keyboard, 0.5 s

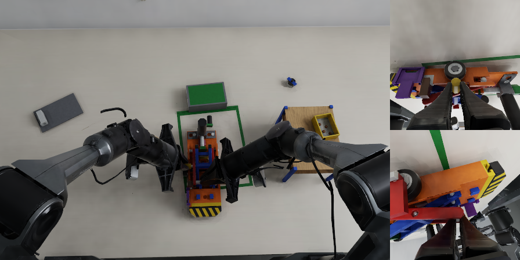R 29 783 214, -72 67 -20, 2 -27 -96, 6. L -31 792 256, 48 87 2, -3 0 100, 12. Camera 850, 0 91 41, 100 0 0

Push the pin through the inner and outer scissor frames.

R> x6 L> d7 w1 x12
